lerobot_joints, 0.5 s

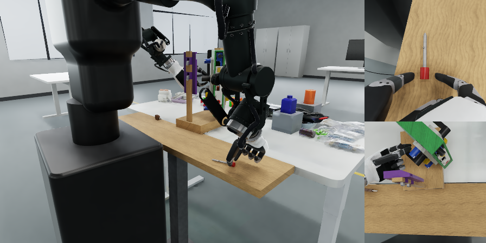R joints 37 -53 -24 72 -68 -35 27, 258 -337 22, -12 42 -90, 95 30 1, 31, tips -3 110 204, -4 161 211, -13 120 143, -34 125 145, -52 130 146. L joints -83 26 20 -93 -65 24 -13, 459 21 219, 51 -86 -2, 41 26 -87, 35, tips 11 107 207, 12 163 212, 20 120 144, 41 126 145, 59 131 145. Camera -231 -769 348, 55 78 -30, 81 -58 -1
{"right_j1.pos": 37.3, "right_j2.pos": -53.2, "right_j3.pos": -23.9, "right_j4.pos": 71.7, "right_j5.pos": -67.6, "right_j6.pos": -35.4, "right_j7.pos": 27.1, "right_grip.pos": 29, "right_thumb_x.pos": -3.0, "right_thumb_y.pos": 110.1, "right_thumb_z.pos": 204.3, "right_index_x.pos": -4.0, "right_index_y.pos": 161.4, "right_index_z.pos": 210.7, "right_middle_x.pos": -12.7, "right_middle_y.pos": 120.2, "right_middle_z.pos": 143.3, "right_ring_x.pos": -33.8, "right_ring_y.pos": 124.7, "right_ring_z.pos": 144.7, "right_little_x.pos": -51.8, "right_little_y.pos": 130.4, "right_little_z.pos": 146.1, "left_j1.pos": -82.6, "left_j2.pos": 25.7, "left_j3.pos": 20.3, "left_j4.pos": -93.0, "left_j5.pos": -64.5, "left_j6.pos": 23.9, "left_j7.pos": -12.7, "left_grip.pos": 34, "left_thumb_x.pos": 10.6, "left_thumb_y.pos": 107.1, "left_thumb_z.pos": 206.8, "left_index_x.pos": 12.3, "left_index_y.pos": 162.9, "left_index_z.pos": 211.9, "left_middle_x.pos": 20.2, "left_middle_y.pos": 119.6, "left_middle_z.pos": 144.0, "left_ring_x.pos": 40.6, "left_ring_y.pos": 125.6, "left_ring_z.pos": 145.0, "left_little_x.pos": 58.5, "left_little_y.pos": 130.8, "left_little_z.pos": 145.5}

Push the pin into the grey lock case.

{"right_j1.pos": 32.4, "right_j2.pos": -51.8, "right_j3.pos": -17.4, "right_j4.pos": 69.3, "right_j5.pos": -70.9, "right_j6.pos": -33.6, "right_j7.pos": 26.4, "right_grip.pos": 27, "right_thumb_x.pos": -3.0, "right_thumb_y.pos": 109.8, "right_thumb_z.pos": 204.3, "right_index_x.pos": -4.0, "right_index_y.pos": 161.7, "right_index_z.pos": 210.8, "right_middle_x.pos": -12.7, "right_middle_y.pos": 120.2, "right_middle_z.pos": 143.3, "right_ring_x.pos": -33.8, "right_ring_y.pos": 124.7, "right_ring_z.pos": 144.7, "right_little_x.pos": -51.8, "right_little_y.pos": 130.4, "right_little_z.pos": 146.1, "left_j1.pos": -82.6, "left_j2.pos": 25.7, "left_j3.pos": 20.3, "left_j4.pos": -93.0, "left_j5.pos": -64.5, "left_j6.pos": 23.9, "left_j7.pos": -12.7, "left_grip.pos": 38, "left_thumb_x.pos": 10.6, "left_thumb_y.pos": 107.4, "left_thumb_z.pos": 206.8, "left_index_x.pos": 12.3, "left_index_y.pos": 162.1, "left_index_z.pos": 211.6, "left_middle_x.pos": 20.2, "left_middle_y.pos": 119.7, "left_middle_z.pos": 144.0, "left_ring_x.pos": 40.6, "left_ring_y.pos": 125.6, "left_ring_z.pos": 145.0, "left_little_x.pos": 58.5, "left_little_y.pos": 130.8, "left_little_z.pos": 145.5}
